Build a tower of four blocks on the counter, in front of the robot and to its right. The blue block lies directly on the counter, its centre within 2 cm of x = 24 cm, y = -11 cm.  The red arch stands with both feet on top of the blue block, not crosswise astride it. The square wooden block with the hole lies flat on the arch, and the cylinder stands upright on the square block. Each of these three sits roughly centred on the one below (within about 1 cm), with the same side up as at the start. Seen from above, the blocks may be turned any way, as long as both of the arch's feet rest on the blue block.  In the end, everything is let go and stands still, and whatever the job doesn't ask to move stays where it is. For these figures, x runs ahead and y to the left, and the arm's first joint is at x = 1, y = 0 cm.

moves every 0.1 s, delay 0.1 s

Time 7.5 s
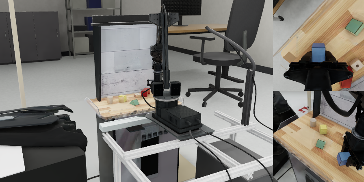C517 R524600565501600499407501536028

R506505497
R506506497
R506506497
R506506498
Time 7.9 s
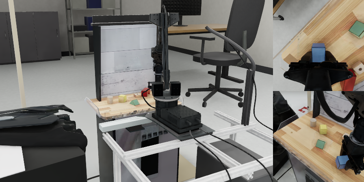C517 R525602564501600499406501535028

R504503499
R504501500
R503500501
R503499501
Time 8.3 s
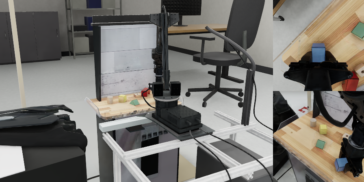C517 R526603563501600498406502535028

R503499501
R503500501
R502500501
hold
hold
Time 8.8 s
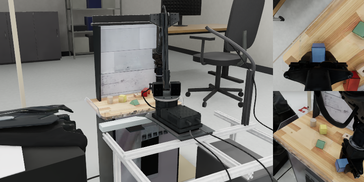C517 R526603563501600498407502536028

hold
R501502500
R501505500500499500490
R501506499
R501506498
R501507498
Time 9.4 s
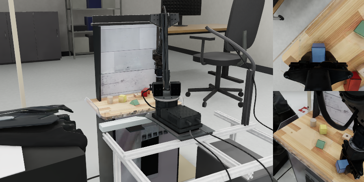C517 R527605563501600499407501535028

R501506498
R500505498
R500504498
R500504499
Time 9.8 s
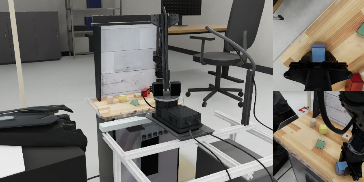C517 R527607563501600499407501536028

R500504499
R500504499
R500505499
R500500500
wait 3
R500501500500500500524
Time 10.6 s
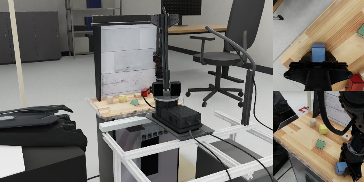C517 R527607563501600499406501535032

R500501499500500500524
R500501500500500500516
hold
hold
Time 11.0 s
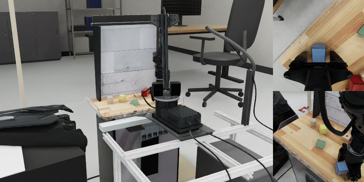C517 R527608563501600498406502535051

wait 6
R500479500
R500459500
R493466515
R487482531504500500500
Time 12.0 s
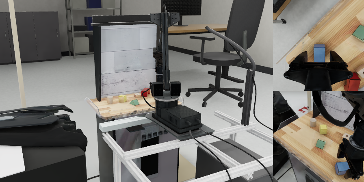C517 R527598564501600499407501535051

R487493525
R485499523
R483500529
R485500525
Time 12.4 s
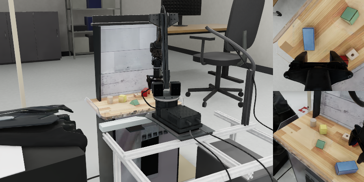C517 R522596576500600501407500536051

R484501523
R485501524
R486502523
R490502513
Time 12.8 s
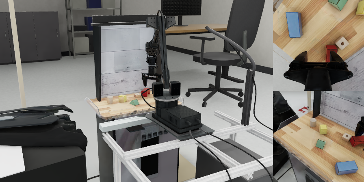C517 R517596586500600501407500536051

R492503510
R492503511500500499500
R492504510
R493503508
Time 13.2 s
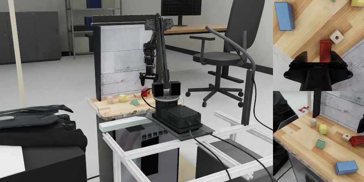C517 R515597591500600501407500536051

R494502507
R494502505
R494503504
R494502505
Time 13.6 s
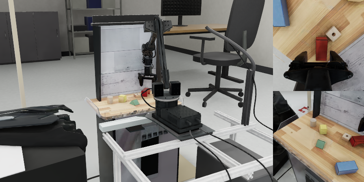C517 R513598594500600501407500536051

R495502505
R496500503
R497500501
R497499499
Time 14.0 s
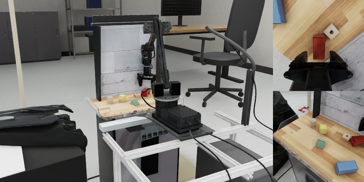C517 R513599595500600501407500536051

R497499499
R498499499
R498499499
hold
hold
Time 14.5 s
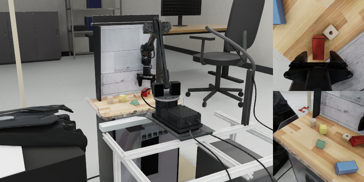C517 R512599595500600500407500536051

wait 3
R500507499
R500513499
R500516499
R500513499
R500512498
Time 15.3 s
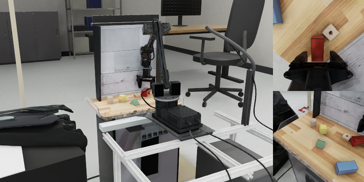C517 R512602596500600500407500536051

R500511497499501500500
R500510497
R500510498
R500510498
